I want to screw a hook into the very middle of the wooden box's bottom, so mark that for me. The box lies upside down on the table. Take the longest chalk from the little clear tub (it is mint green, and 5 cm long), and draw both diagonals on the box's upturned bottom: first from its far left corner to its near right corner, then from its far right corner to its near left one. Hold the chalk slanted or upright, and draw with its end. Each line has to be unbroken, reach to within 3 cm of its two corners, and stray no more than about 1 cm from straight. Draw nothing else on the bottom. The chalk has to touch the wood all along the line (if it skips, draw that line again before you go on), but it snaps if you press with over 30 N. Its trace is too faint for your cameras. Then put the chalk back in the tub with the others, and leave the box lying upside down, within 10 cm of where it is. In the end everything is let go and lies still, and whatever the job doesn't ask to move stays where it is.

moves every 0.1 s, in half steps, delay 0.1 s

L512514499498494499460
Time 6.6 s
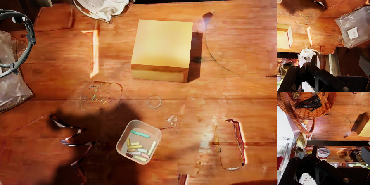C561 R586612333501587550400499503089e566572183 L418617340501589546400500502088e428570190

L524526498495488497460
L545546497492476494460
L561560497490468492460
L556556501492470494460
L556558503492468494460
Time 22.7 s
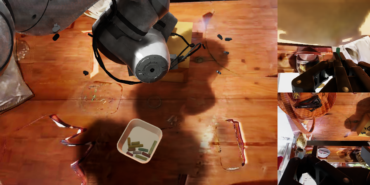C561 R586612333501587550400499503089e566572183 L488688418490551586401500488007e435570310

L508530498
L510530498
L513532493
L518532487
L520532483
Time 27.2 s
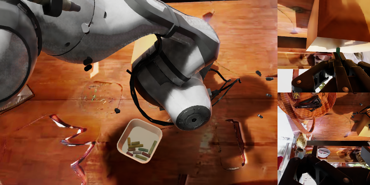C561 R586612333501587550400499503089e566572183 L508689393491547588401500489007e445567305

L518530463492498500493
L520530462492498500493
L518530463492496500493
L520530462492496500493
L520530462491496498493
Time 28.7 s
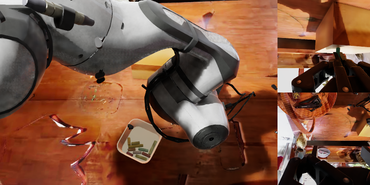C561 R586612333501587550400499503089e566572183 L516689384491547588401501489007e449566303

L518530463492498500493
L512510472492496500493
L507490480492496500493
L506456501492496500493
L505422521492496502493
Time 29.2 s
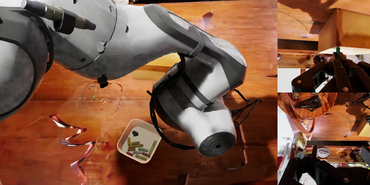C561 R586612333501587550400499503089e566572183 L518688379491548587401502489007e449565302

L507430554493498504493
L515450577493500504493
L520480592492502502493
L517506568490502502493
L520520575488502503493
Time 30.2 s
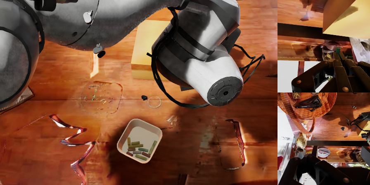C561 R586612333501587550400499503089e566572183 L520677402488547587401501486007e447568306

L526540566492506502493e509554547
L527538559492506502493
L527534551492504502493
L526528541494504501493
L524530531495506503493
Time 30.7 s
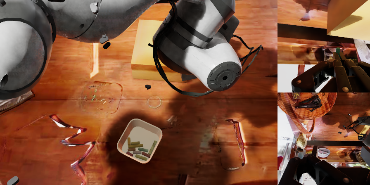C561 R586612333501587550400499503089e566572183 L521680410488548587401502486007e447574311

L521532526495506503493
L518536522495506503493
L516536523494504501493
L516538523494504501493
L515534521494504501493
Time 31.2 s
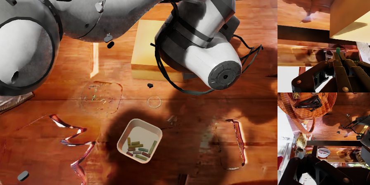C561 R586612333501587550400499503089e566572183 L522683412489548587401501486007e448576313

L515528519494504501493
L514522517494504501493
L514518515496504501493
L514516515496504501493
L514516513496504501493
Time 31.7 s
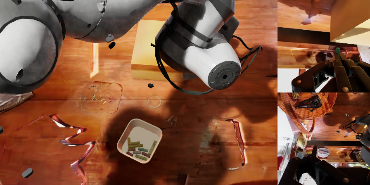C561 R586612333501587550400499503089e566572183 L523685413489548587401501487007e449578314

L511516512495504503493
L509512510
L506508507
L502502501
hold
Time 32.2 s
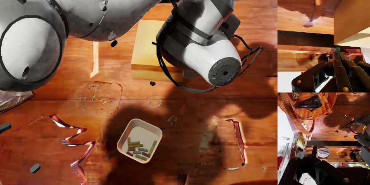C561 R586612333501587550400499503089e566572183 L524687415490550586401500488007e449580315

L499496496
L499496496
L499496496
L497496497
L497496497
L497496497
L497496497
L497496497
L497496497
L497496497
L497496497
L497498497
L497500497
L497500497
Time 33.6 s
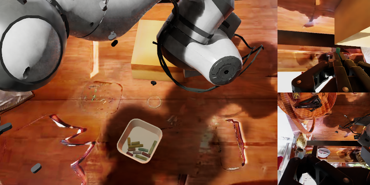C561 R586612333501587550400499503089e566572183 L524687415490550586401500488007e449580315

L497502497
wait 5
L498504500
L498510499
L498516499
L496520499
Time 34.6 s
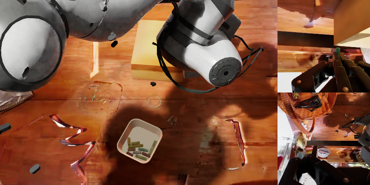C561 R586612333501587550400499503089e566572183 L524687414490551586401499489007e449580315

L493522498
L491524498
L491520496
L488518493
L483518490
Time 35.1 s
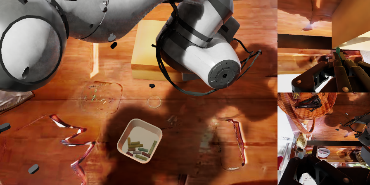C561 R586612333501587550400499503089e566572183 L523689413490551585401498489007e449580315

L478518487
L475518483
L473516484
L471516484
L471516484
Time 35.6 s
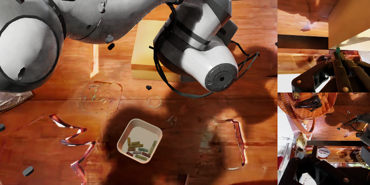C561 R586612333501587550400499503089e566572183 L521689411489551585401498489007e448578314

L473516484
L473516484
L473516484
L473516484
L475516483
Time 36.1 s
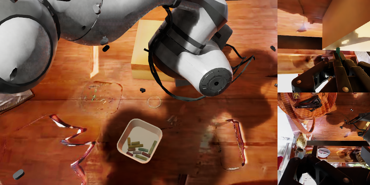C561 R586612333501587550400499503089e566572183 L518689409489551586401498489007e447576313

L475516483
L475516483
L475516483
L475516483
L477516483
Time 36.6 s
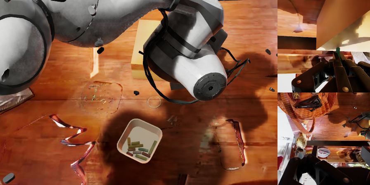C561 R586612333501587550400499503089e566572183 L515689407489550586401498488007e446574312

L477516483
L477516483
L479516482501500494493
L479516482501500494493
L479516482
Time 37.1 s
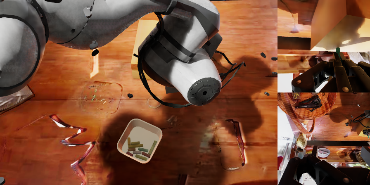C561 R586612333501587550400499503089e566572183 L512689404488550586401498488007e445572310

L480516484
L480516484
L482514484
L481514482
L481514482
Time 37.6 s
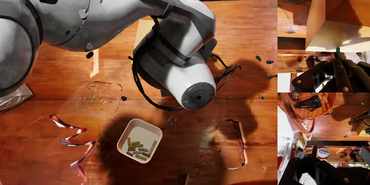C561 R586612333501587550400499503089e566572183 L508689402488550586401498488007e444570309

L483514481501502494493
L483514481499502494493
L484514483499502494493
L484514483499502494493
L484514483499502494493
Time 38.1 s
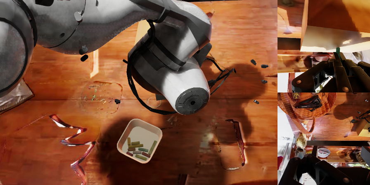C561 R586612333501587550400499503089e566572183 L505689400488549586401497487007e443568307

L486514483498502492493
L486514483498502492493
L486514483498502492493
L486514483498502492493
L487514481499502494493
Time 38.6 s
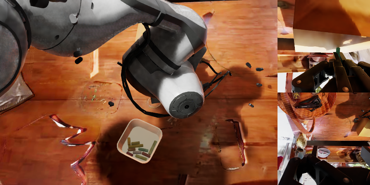C561 R586612333501587550400499503089e566572183 L501689398487550586401497487007e442566305

L487514481499502494493
L487514481499502494493
L487514482498502492493
L486514483498502492493
L486514483498502492493
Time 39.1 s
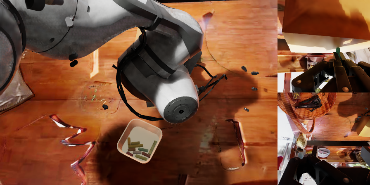C561 R586612333501587550400499503089e566572183 L499689395487549586401497487007e441565304

L487514482498502492493
L487514482498502492493
L487514481498504492493
L487514481498504492493
L487514481499502494493
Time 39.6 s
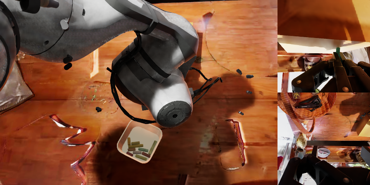C561 R586612333501587550400499503089e566572183 L495689393487549586401497487007e440563302

L487514481499502494493
L489514482498502492493e480500503
L489514482498502492493e478500503
L487514482498502492493
L487514482498502492493
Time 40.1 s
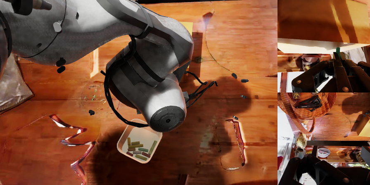C561 R586612333501587550400499503089e566572183 L492689391487550586401497487007e439562300

L487514482499502494493
L489514480499502494493
L489514480498502492493
L489514480498502492493
L489514480498502492493
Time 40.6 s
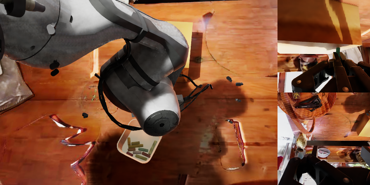C561 R586612333501587550400499503089e566572183 L489689389487549586401497487007e437560299

L491514480498502492493e476500504
L491514480498502492493e475502506
L489512482498502492493
L489512482500502492493
L489512482501502494493
